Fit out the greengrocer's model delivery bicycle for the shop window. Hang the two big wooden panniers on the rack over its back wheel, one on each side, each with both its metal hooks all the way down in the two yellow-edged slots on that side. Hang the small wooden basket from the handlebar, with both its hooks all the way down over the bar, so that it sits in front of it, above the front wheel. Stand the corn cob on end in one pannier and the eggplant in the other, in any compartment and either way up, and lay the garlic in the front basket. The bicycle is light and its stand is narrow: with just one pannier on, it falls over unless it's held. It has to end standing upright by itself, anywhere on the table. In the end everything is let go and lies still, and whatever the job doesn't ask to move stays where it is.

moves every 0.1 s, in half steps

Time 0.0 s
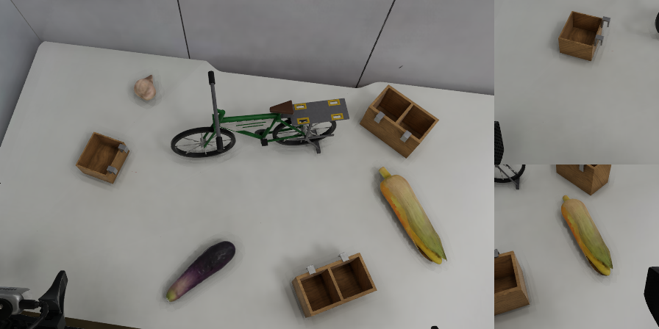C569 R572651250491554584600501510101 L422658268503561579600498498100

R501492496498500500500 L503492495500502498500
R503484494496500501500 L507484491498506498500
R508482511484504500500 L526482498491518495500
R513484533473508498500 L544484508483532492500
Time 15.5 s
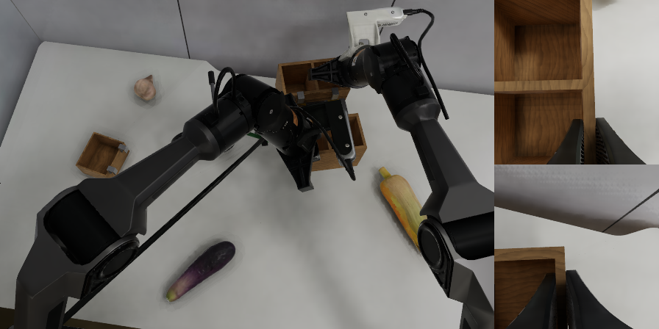C569 R545679365492586550599501513005 L529677320546589503513497401006

hold
hold
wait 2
R499500494 L499502504
R499502490 L497506508
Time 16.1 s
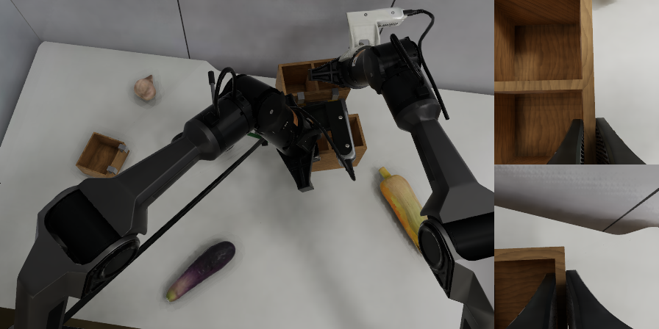C569 R545679364492586550599501513005 L529677320546589503512496401006

R499502492 L497508506
R497504496 L499508504
R498506498 L501508504
R498510498 L500510502
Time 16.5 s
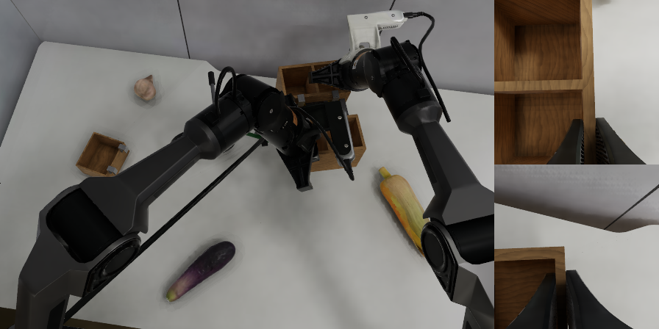C569 R545679363492586550599501514005 L529678320546589502512496401006

R498512498 L500514502
R498514498 L501516504
R498514500 L500522502
R498516500 L498524502
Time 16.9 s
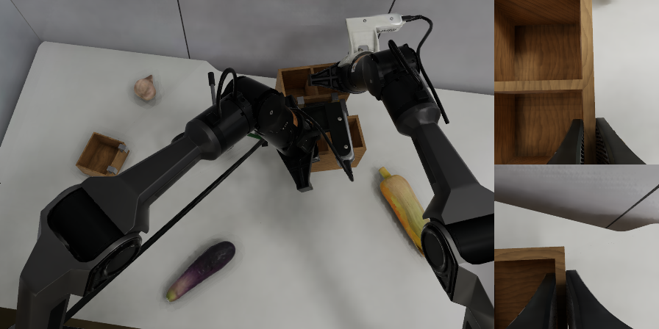C569 R545681363492586550599501514005 L529680321546589502512496401006

R498518502 L498526500
R498524502 L500528498
R498522500 L500522498
R498522498 L497520496
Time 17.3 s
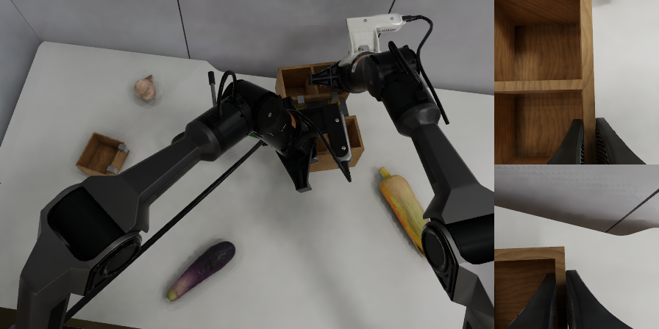C569 R545681364491585552599502514005 L529682321547588503512497401006

R498522498 L497516496
R498522498 L500510498
R498518498 L500508498
R498514498 L500508498
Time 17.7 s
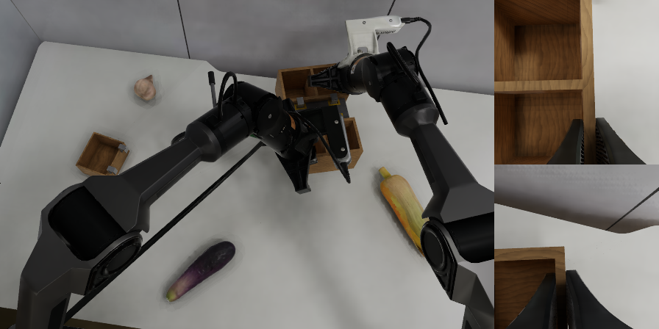C569 R545683364492586551599502514005 L529683321546589503513496401006

R500512498 L500506498
R500508500
hold
hold
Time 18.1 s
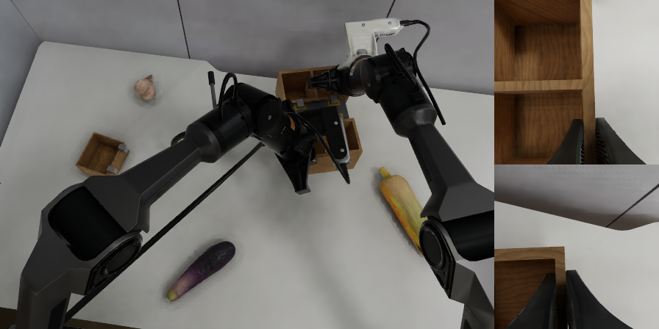C569 R545684364492586550599501513005 L529683321546589503513497401006

hold
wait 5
R500500500496500501496 L500506498504500499495
R500504500492500499496 L500510498506500501495
R500506498492500499518 L500506500506500501518
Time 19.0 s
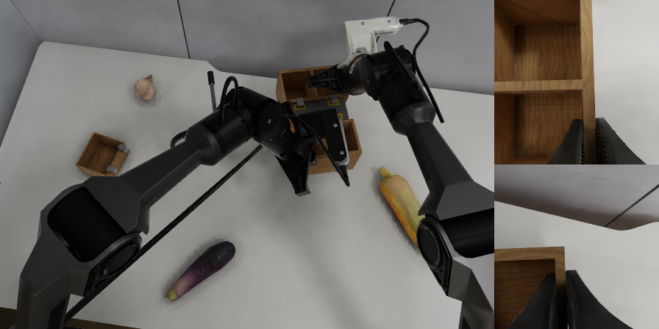C569 R545684364493587549599501513007 L529685321547588504513498401008

R500504498494500501518 L500502498504502501518
R500504498498500500512 L498500498502502502512
R501514492 L496500499
R501516492494498499500 L496500499
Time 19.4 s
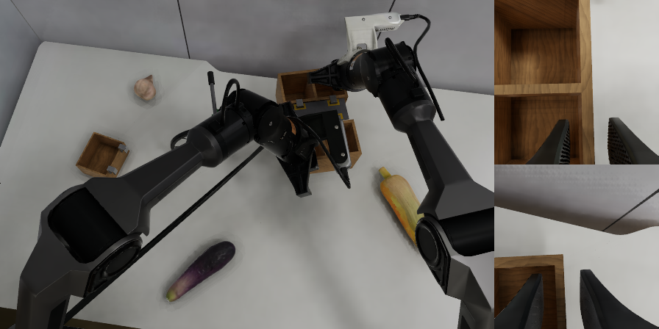C569 R545683365493587550599501513021 L529685321547588505513499401022

R501516492494498499500 L496500499
R501514492 L496500501
R501512494
R501512494
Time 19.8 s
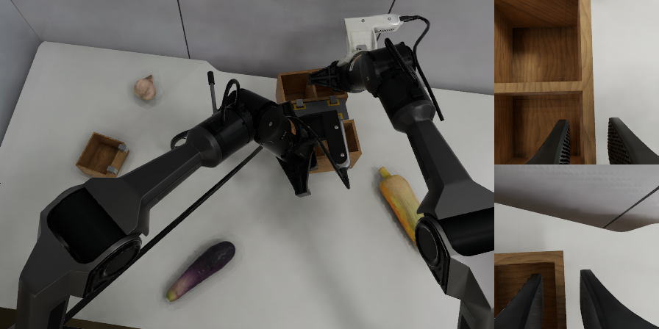C569 R545683365493587548599501513021 L529685321546588505513499401022

R501498490 L492490497
R502486486 L487478496
R504456473 L473456496
R505428465 L461438495
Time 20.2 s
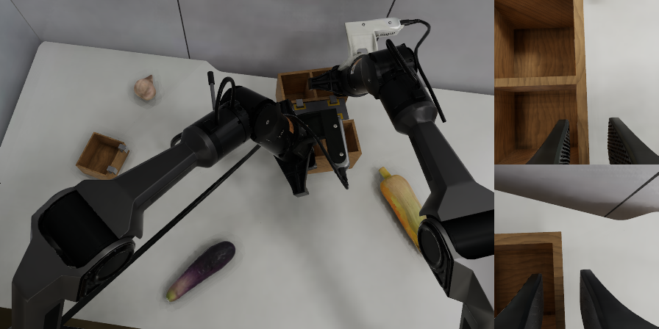C569 R546682361493589546599501513021 L527680320547588505512500401022

R535422445497494494500 L438418502500494500500
R565428429490486487500 L417406511500490498500
R598470408479478479529 L382408524498478498500
R629506396472476474529 L357416532496472499500
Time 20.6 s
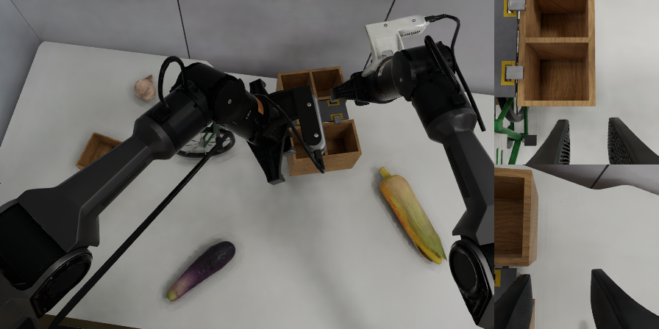C569 R556674349496592539597495522041 L514664321547588509517501402022

R627540382467478476540 L337442532490462501500
R614558373463478479532 L329466531488458504500
R585570365460480487527 L326500528484454504507
R562576360458480492513 L328522525484452504507
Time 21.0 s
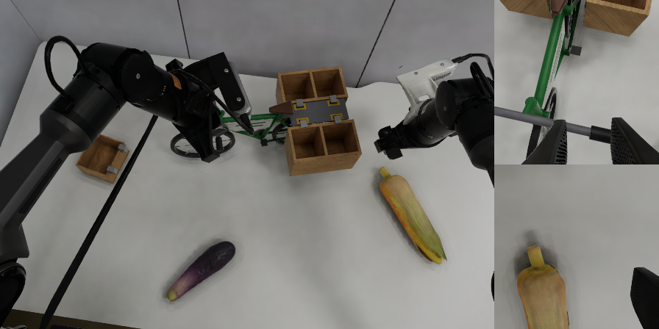C569 R573684327503599517593491535086 L485657327542589516539498408027

R534578376462484499505 L331544521484448502506
R516578395466486503500 L335556520484446502500
R505560435478492503500 L341566520488446502500
R502544467488496504500 L343574519492446501500
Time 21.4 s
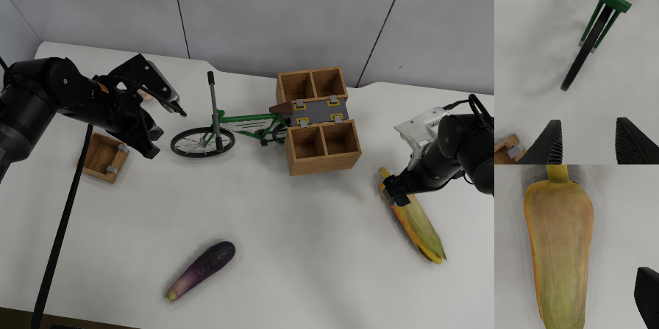C569 R576695311502600498590499543088 L460665329535592519561493421031

R501524494 L347582515496446503500
R502514502 L348586513498448502500
R502506502 L352592510501448506500
R504504501 L352594508503450508500
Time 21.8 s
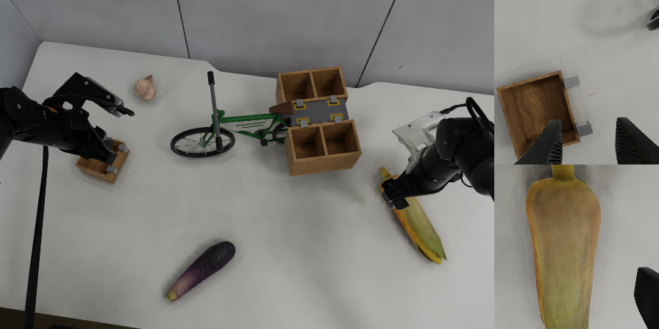C569 R576698310501600497590501544088 L435679330525593526582494443031

R504504501 L376594509505458507500
R504504501 L395596512503464508500
R502504500 L435578513503476504500
L464560515500484502500
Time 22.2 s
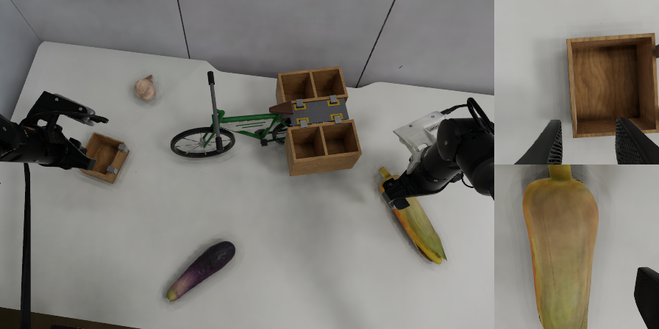C569 R577698310501600497590501543088 L417693330514594532592500461031

L483536510500492500500
L491522505
L494514501
L496514501
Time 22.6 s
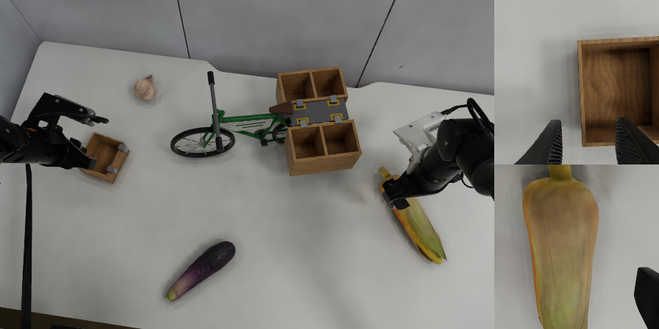C569 R577699310501600497590501543088 L416696332513593534593501462031

L496514499
L496510499
L496506501
hold
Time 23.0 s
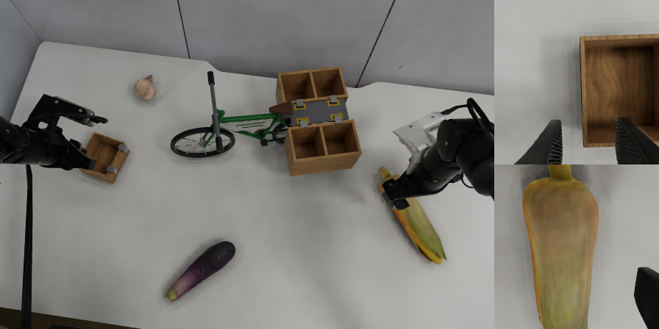C569 R577699310501600497590501543088 L415698332513593533593500464031

hold
hold
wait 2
R500510500 L501508504
R502520500 L501518508
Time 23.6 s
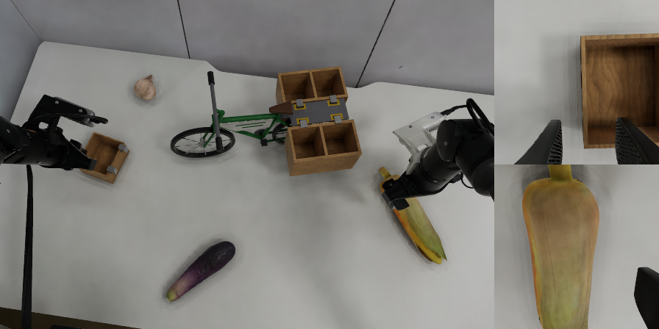C569 R577699310501600497590501543088 L415699332513594533593499464031

R504542497502502500500 L504538516
R506558497 L507552519
R504558499 L509552521
R502552502 L511546519
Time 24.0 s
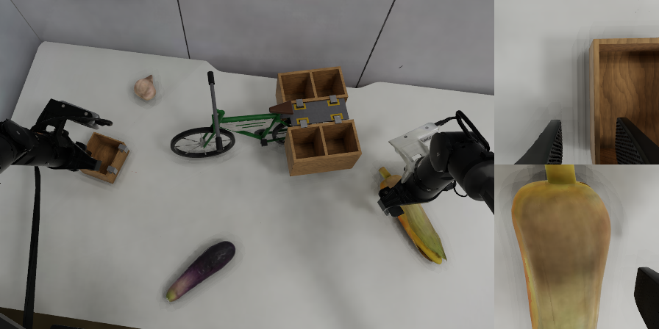C569 R577708309500600497590501543088 L415707334513594532594499465031

R502538502 L512534516
R502530502 L512526516
R502518502502502500460 L510514513502502502469
R503508504502502500460 L508504511502502502469
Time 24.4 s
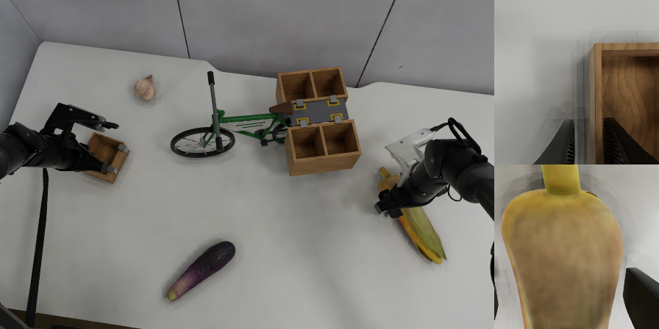C569 R577713309500600498590501543065 L416712335513594532594499466010

R502502502500502500460 L507496509502502500483
R502500502500502500471 L507494507
R500500502500502500479 L507494507
R500498502500502500480 L507496507
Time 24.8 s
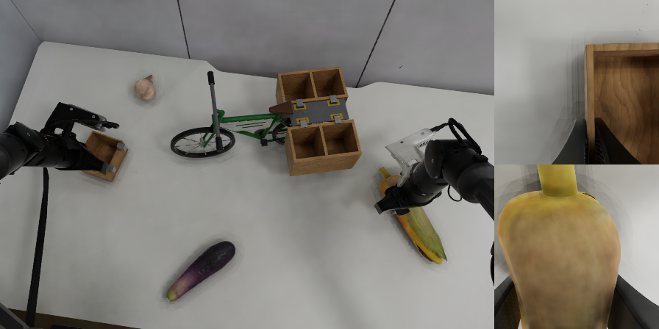C569 R577713309500600498590501543046 L416712336512594533594500465003

R500500502500502498481 L507496505
R500500500500502500481 L506496503
L504498501
hold
